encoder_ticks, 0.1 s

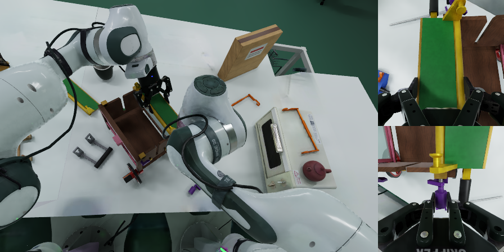R joints -1 -14 33 -123 11 110 -9, 383 -91 217, -4 2 -100, 61 -79 -5, 22. L joints -15 32 -19 -72 -21 91 117, 538 -7 219, -39 -35 -85, -60 79 -5, 73. Camera 150 11 868, 43 -18 -89, -2 -98 19
2037,1892,2427,644,2172,3297,1949,22,1873,2409,1833,1233,1811,3081,3382,73

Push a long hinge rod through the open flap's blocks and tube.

2036,1904,2439,655,2153,3322,1968,0,1872,2407,1829,1231,1807,3079,3376,33
